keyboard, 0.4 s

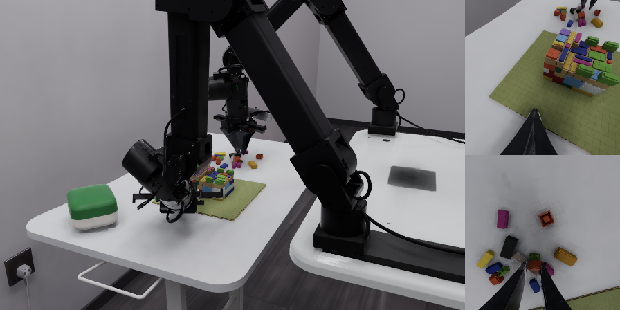R 22 372 1075, 8 99 9, 70 1 -71, 19. L -105 393 796, 0 57 82, 100 -1 1, 0. Camera 409, 0 34 94, 100 0 0

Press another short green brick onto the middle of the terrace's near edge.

R> d1 f1 w4 e3
